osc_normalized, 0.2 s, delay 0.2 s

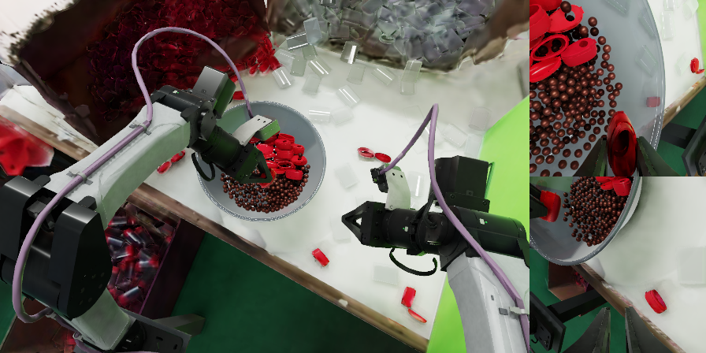R 325 -94 171, 11 60 -79, 30 -78 -55, 10. L 367 84 131, 3 -68 -73, -38 -69 62, 18. Camera 153 1 752, 32 12 -94, 33 -94 -1

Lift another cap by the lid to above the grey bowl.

[-0.121, -0.260, -0.151, -0.348, -0.008, 0.367, 0.41, 0.000, -0.016, -0.080, -0.005, 0.000, 0.004, 0.74]
